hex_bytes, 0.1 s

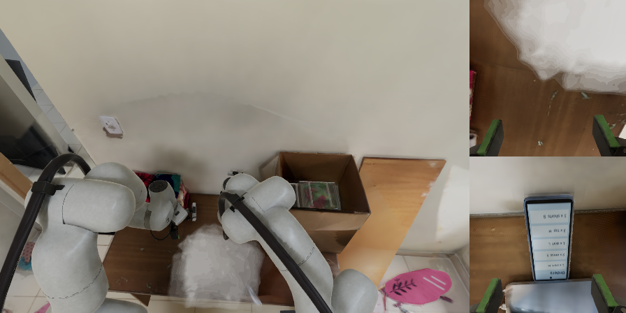R -33 1145 754, 2 91 42, 100 1 -7, 90. L -305 1079 539, 0 100 -1, 18 -1 -98, 90. Camera 1273, -2 73 68, 100 3 0

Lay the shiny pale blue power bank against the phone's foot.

7FA8017FF7FB7F8801005800800800800800800005
